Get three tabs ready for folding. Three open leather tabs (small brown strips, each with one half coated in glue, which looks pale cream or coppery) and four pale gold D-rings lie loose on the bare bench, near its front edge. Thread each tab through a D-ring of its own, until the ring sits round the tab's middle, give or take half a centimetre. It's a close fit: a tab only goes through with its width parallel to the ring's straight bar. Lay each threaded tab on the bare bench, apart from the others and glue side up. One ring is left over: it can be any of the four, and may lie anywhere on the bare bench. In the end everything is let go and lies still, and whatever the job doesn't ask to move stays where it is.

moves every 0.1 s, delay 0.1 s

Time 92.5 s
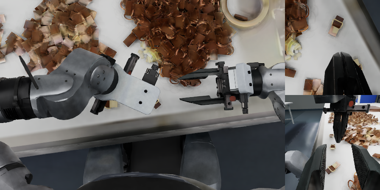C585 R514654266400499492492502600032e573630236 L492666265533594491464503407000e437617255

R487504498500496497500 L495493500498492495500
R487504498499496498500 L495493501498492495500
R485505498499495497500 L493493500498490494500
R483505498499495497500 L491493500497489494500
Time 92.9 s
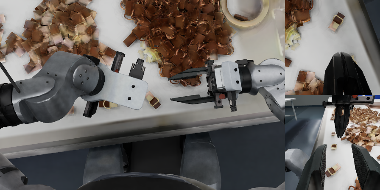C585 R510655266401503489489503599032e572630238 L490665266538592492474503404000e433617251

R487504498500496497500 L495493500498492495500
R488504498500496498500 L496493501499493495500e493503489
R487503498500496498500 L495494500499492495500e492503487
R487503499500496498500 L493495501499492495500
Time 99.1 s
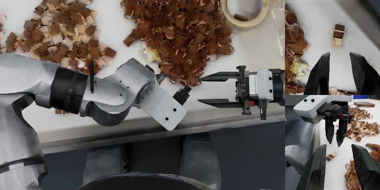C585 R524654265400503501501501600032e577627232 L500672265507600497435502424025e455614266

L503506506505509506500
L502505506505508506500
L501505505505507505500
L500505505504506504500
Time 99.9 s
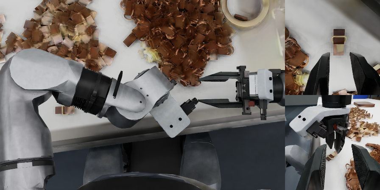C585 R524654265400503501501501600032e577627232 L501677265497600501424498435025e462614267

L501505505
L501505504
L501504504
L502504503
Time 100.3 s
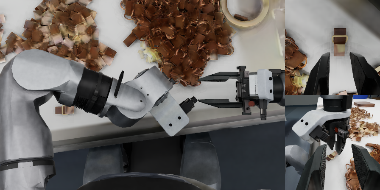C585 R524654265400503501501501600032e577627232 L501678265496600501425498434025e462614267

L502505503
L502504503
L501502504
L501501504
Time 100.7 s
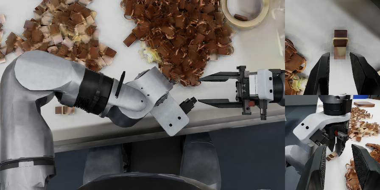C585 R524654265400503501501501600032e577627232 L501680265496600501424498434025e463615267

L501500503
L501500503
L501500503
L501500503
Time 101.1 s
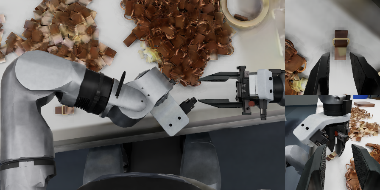C585 R524654265400503501501501600032e577627232 L501680265497600502424498435025e463615267

L501499502
hold
hold
hold
L501499501500501500474
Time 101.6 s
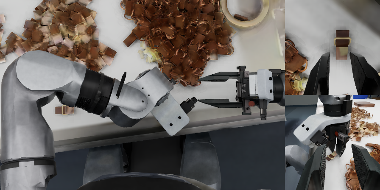C585 R524654265400503501501501600032e577627232 L501680266497600502424499435025e463616267

L500500501500501500474
L500500500500500500487
L500500500500500500487
L500500500500500500487
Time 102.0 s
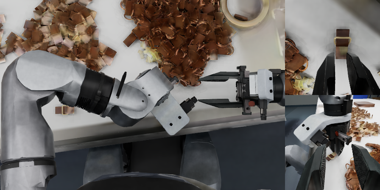C585 R524654265400503501501501600032e577627232 L501680266496600503424499435014e463615267

L500498500
L500496500
L499492500
L499489499
L498487498498495498490
L496486498497491497490
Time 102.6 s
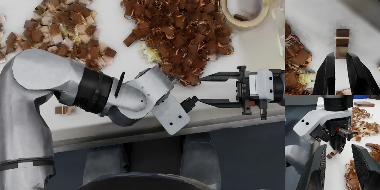C585 R524654265400503501501501600032e577627232 L501676267498600504424501435014e462614267

L494486498496485495490
L494486496495482494490
L493487496495480493490
L493487496495481492490
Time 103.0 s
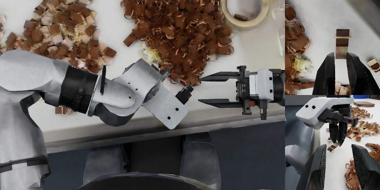C585 R524654265400503501502501600032e577627232 L499672267502600500436502423014e457613266

R496501500 L491488497496480492490
R492503500 L491489497496480492490
R487504499500499501500 L492491498496483493490
R483505498 L493492499497486494490
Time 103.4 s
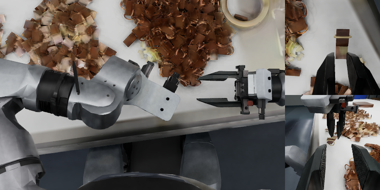C585 R523655266400503502502501600032e576627232 L495668266512599498457503410014e450615264

R482505499500498501500 L493493499497488495490
R486504499 L495495498497491497490
R486504498499499501500 L495496498497492497490
R485505499 L495497498498492497490
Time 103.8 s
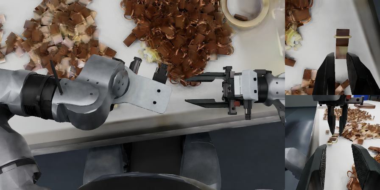C585 R517656266400501502502502600032e575630233 L493666266518598497471503404014e446617261

R482504498 L493497497497491496490
R482505498 L494497498498491496490
R486503498 L495498498498493497490
R486503498500498501500 L496498498498493497490
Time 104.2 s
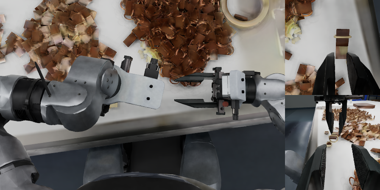C585 R513658266400500502502502600032e573632234 L492665266522598498481502402014e443619259

R484503498 L494498498498492497490
R483504499 L493498498498492497490
R485505499 L494498498498492497490
R486504499500499500500 L494498498498493498490
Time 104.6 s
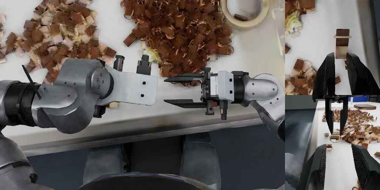C585 R507659266400499502502502600032e571634235 L490664266526597499491501400014e441620257

R490503498 L496499498498495499490e495496497
R491502498 L497500498498497499490e495495499
R490502498 L497501496497498499490
R488502498500498501500 L498500498498497499490
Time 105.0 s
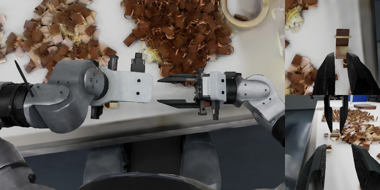C585 R505660266400499503503502600032e570635235 L489663266527596499495501400014e439620256

R489501498 L498501498498497499490
R490501499 L497501498498497500490
R491501498 L498501497
R491501498 L497501498498498500490
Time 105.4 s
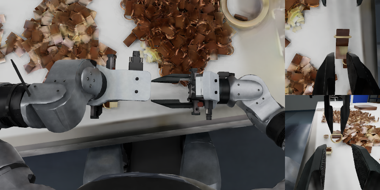C585 R502660266400498502502502600032e569636236 L489663266528596500498500400014e439620256

R491501498 L497501497e495495498
R491501498 L498502497498498499490e495494498
R491501498 L498501496498498499490
R494501498 L499501496
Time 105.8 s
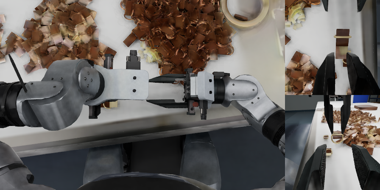C585 R500661266400498502502502600032e568637236 L488663266529596500500500400014e438619255

R493500497501498501500
R492500497 L499501499
R491500498
R492500498 Le497490501
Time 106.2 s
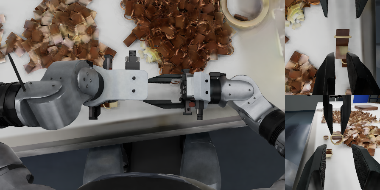C585 R499661266400497502502502600032e567638236 L488663266529596500501499400014e437619255

R492499498 Le497488501
R492500498
R493499498
R495499497
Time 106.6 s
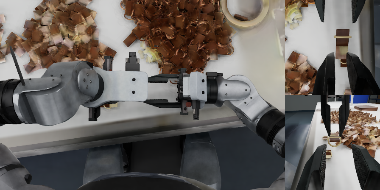C585 R497661266400497502502502600032e566638237 L488663265529596499500499400014e437616255

R497499497
R497499497
R497499497
R497499498
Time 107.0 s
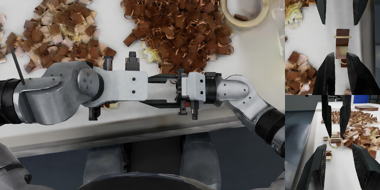C585 R497661266400497502502502600032e566638237 L488664266529596499501499400014e437616255

R498499498
hold
hold
hold
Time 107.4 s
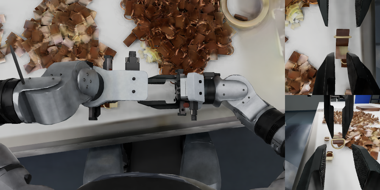C585 R496661265400497501501502600032e565638237 L488663266529596499501499400014e437616255

hold
R495501500500501500500
R491501500
R489501500500502500500
R494501500
R495501500
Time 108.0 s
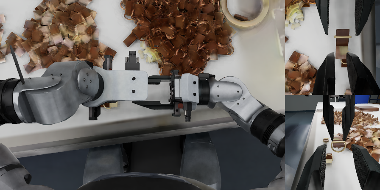C585 R493661265400497503503501600032e564639237 L488663266529596499501499400014e437616255

R495501500
R496501500
R498501500
hold
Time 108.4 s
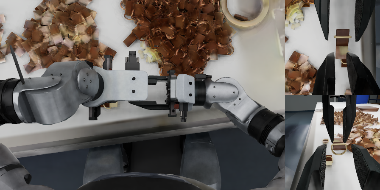C585 R492661265400497503503501600032e564640237 L488663266529596499501499400014e437616255

R500500500500500500467
R500500501500500500467
R500501500500500500481
R500501500500500500481
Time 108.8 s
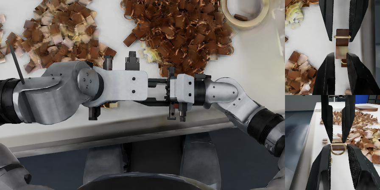C585 R492661265400497503503501600020e564640237 L488663266529596499501499400014e437616255

R500500500500500500481
R499500500
R497500501
R495500501
R494501500
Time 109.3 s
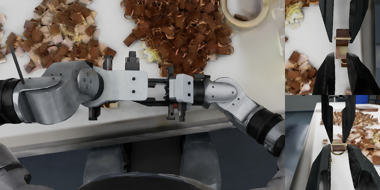C585 R491661265400496503503501600020e563640238 L488663266529596499501499400014e437616255

R496501500
hold
hold
hold
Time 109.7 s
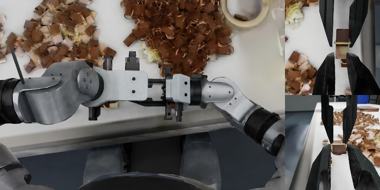C585 R490661265400497503503501600020e563640238 L488663266529596499501499400014e437616255

R500500500500500500514
R500500500500500500514
R500500500500500500511
hold
hold
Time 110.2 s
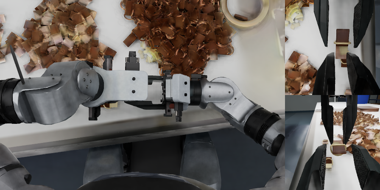C585 R490661265400497503503502600032e563640238 L488663266529596499501499400014e437616255

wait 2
R504500500
R508499500
R513498500
R516496500
R517495500 Le498489501
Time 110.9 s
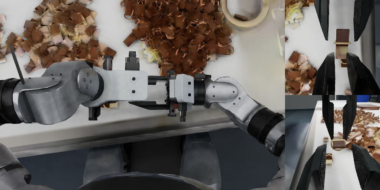C585 R493662265400499502502501600032e564639237 L488663266529596499501499400014e437615255

R518494501 Le498487501
R513495501 L500501497
R513495501 L499503497498501501490
R515495501 L497501500
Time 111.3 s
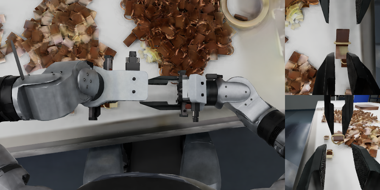C585 R497661265400498502502501600032e567638236 L488663266529596499500499400014e436613256

R518494501 L495501502501501503490
R518494501 L496500504502501503490
R518494501 L495500504502501504490e501485503
R519494502 L495501503501501504490e501484503
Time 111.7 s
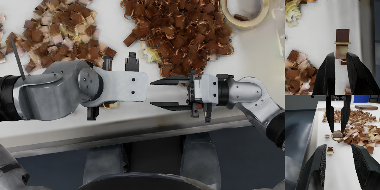C585 R503660264400498502502502600032e569636235 L486664266526597499498500400014e436612256

R517495502 L496501501
R517495503 L495504501500501503490
R517495502 L494504504501501504490
R519495502 L494504506502502505490
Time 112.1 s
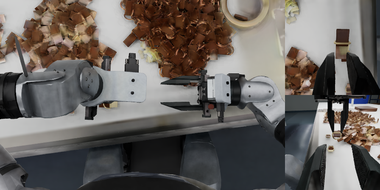C585 R508658264400497501501502600032e571634234 L485665266522598497496498400014e437609257

R520495502 L494504507502502505490
R520496503 L493504507502502505490
R520496503 L493504507502502505490
R517496503 L494504506502501504490
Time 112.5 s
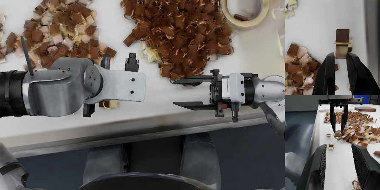C585 R513657264400497501501502600032e573632233 L483667267516599497494498400014e438608258

R518496502 L495506507502502505490
R519495502e504498493 L495509508502502506490e508493506
R520495503 L495511509503503506490e509493507
R520495504 L493512509502502506490
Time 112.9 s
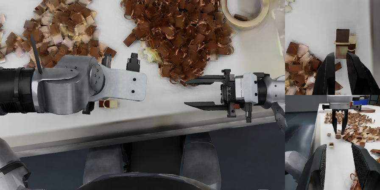C585 R518656264400496501501502600032e574631232 L481669268510599498490499400014e440608259

R521495504 L493512507501502506490
R516497502 L495507508502501505490
R515497502 L499508507503501505490
R516497502 L502510506503502506490
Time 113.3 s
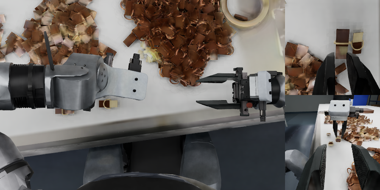C585 R523654265400496501501502600032e575630231 L480673269504600497487498401014e443608261

R517497503 L502511507503502506490
R512498503 L503508505503500505490
R508499502 L507505503502499503490
R506500502 L511503502502498502490
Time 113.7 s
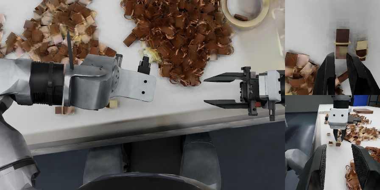C585 R526653265400495501501501600032e576630230 L483677269499600498484498401014e449611264

R505500502 L510501502502498502490
R505500502 L510501502502498502490
R505500502 L510502501
R504500502 L512502501e516497504
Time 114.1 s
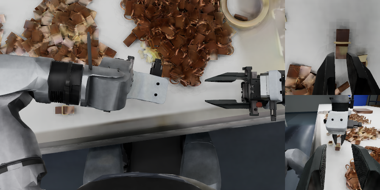C585 R527653265400496502502501600032e576629230 L489678268498600499484499401014e455614266

R502500501 L508501502e512492504
L507502501
L509504500
L507502502
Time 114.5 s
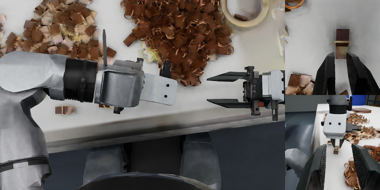C585 R528653265400496503503502600032e576629230 L493679268497600499484499401014e459615267

L503501503
L502501503e508491503
L501501503501499502516e507490503
Re501497504 L500500503501499501516
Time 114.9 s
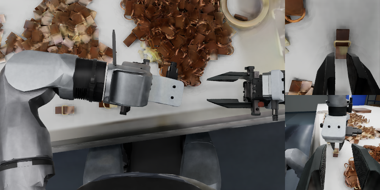C585 R528653265400496503503502600032e576629230 L495680268496600500484499401015e462615267

Re501497504 L499500502501499501512
L498499504
L498499505
L498498504
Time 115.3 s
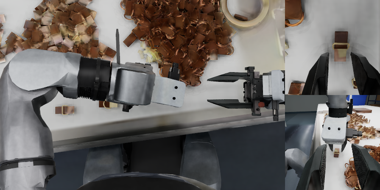C585 R528653265400496502502502600032e576628231 L495680267496600499485499401028e463614267

L498498504
L498493502
L497488502
L498490501
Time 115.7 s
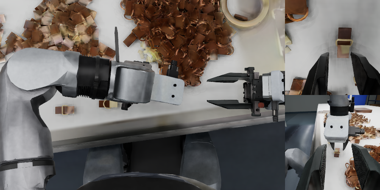C585 R528653265400496502502502600032e576628231 L495679268496600500486500401028e462613268

L498489499500501498500
L497487499500500496500e491481500
L496484499499501495500e488478500
L498486496499501495500
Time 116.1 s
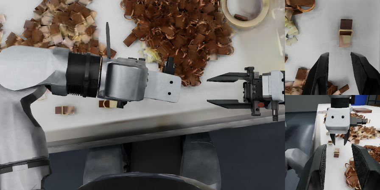C585 R528653265400496502502502600032e576628231 L493673270499600502486502401028e459608267

L497489494498501496500
L498488496499501497500
L499488499500501497500
L500490498499501497500
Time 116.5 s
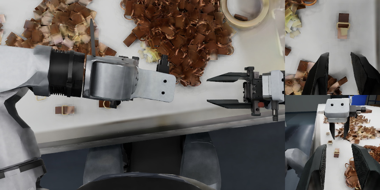C585 R528653265400496502502502600032e576628231 L491670269502600501486502401028e456604267

L499491499499501497500e493487497
L500494499e496489498
L499495498500501498500
L498496497499500498500
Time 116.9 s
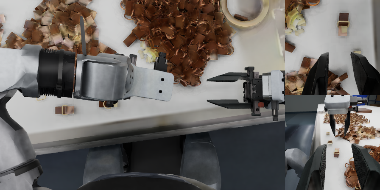C585 R528653265400496502502502600032e576628231 L491667269505600501486502401028e454600266

L497494499500500497500
L498494499
L499494499500501497500
L500494500
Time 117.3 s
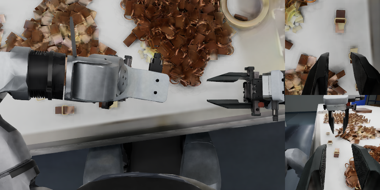C585 R528653265400496502502502600032e576628231 L490666268507600500487501401028e451599265

L499494501500501497500
Re500497505 L499494501
Re500497505 L499494501501501497500
L499495501
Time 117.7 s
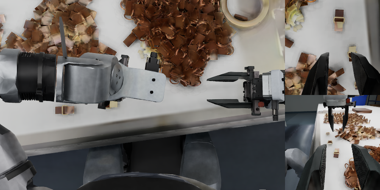C585 R528653265400496502502501600032e576628231 L489664268510600500486501401028e448598264

R500502498 L499494501501501497500
L499494501
L499495501
L501497501
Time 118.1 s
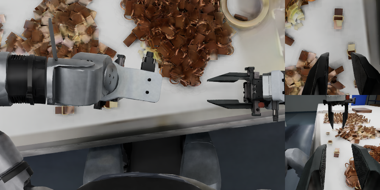C585 R528653265400496502502502600032e576628232 L488663268512599500486501401028e446596263

L501499502
L501499502
L501499502
hold
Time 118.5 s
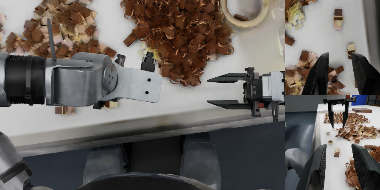C585 R528653265400496502502502600032e576628232 L488662268512599500486501401028e446596262

hold
hold
hold
hold
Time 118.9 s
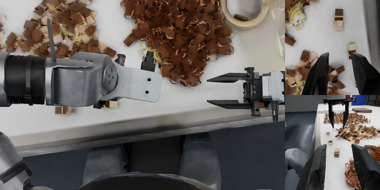C585 R528653265400496502502502600032e576628232 L488662268512599500486502401028e446596262

hold
hold
hold
hold
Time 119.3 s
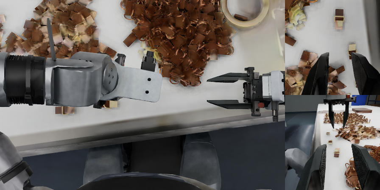C585 R528653265400496502502502600032e576628232 L488662268512599500486502401028e446596262

hold
hold
hold
hold
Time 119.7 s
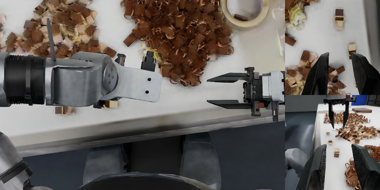C585 R528653265400496502502502600032e576628232 L488662269513599500486502401028e446596262

hold
hold
hold
